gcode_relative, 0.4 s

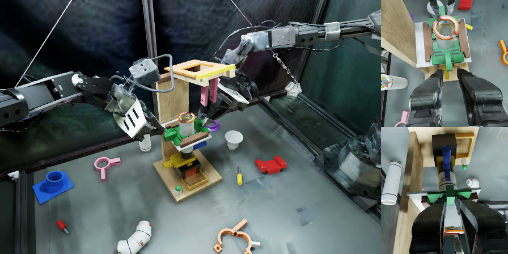R 227 -63 186, -6 50 -87, -100 -10 1, 9. L 215 62 221, 3 -70 -71, -100 -6 2, 19. Camera -225 189 633, 67 -32 -67, -42 -91 1

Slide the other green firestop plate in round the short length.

T1 G91 G1 X-0.2 Y4.6 Z0.0 A0.0 B0.0 C0.0 S0.0
T2 G91 G1 X0.0 Y0.0 Z0.0 A0.0 B0.0 C0.0 S19.2
